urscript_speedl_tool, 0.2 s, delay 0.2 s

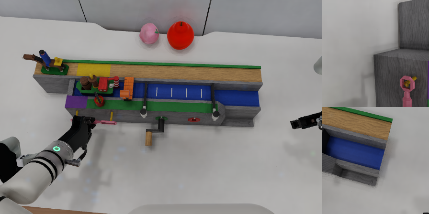R 329 601 209, -6 98 20, 96 0 28, 39. L -180 678 232, 22 69 69, 4 -71 70, 10. Camera 771, 0 93 38, 100 0 0

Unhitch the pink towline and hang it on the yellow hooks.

speedl(in_tool([0.000, 0.000, 0.000, 0.00, 0.00, 0.00]), a=5) # right
rq_move(90) # right
speedl(in_tool([0.004, 0.005, 0.021, 0.01, 0.00, -0.02]), a=5) # left
rq_move(255) # left
